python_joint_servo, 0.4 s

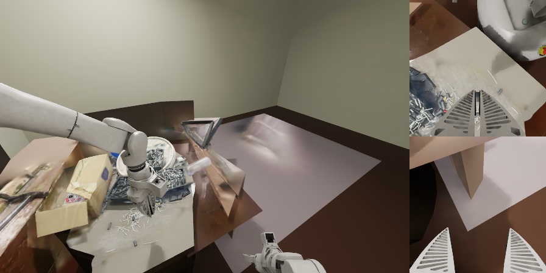R joints -67 0 -1 -101 1 -55 0, 432 -216 -152, 50 2 -87, 1 -100 -2, 119. L joints -65 48 143 -109 -25 23 -49, 464 243 111, 1 0 -100, -93 37 -1, 8. Base. Camera 40 23 698, 87 1 -49, 1 -100 0
right.servo_j([-1.165, 0.003, -0.011, -1.766, 0.014, -0.952, 0.001])
right.gripper.move(0.119)
left.servo_j([-1.134, 0.835, 2.495, -1.906, -0.440, 0.405, -0.850])
left.gripper.move(0.008)
base.move(0.000, 0.000, 0.000)

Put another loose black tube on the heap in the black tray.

left.servo_j([-1.150, 0.841, 2.497, -1.917, -0.442, 0.407, -0.860])
left.gripper.move(0.005)
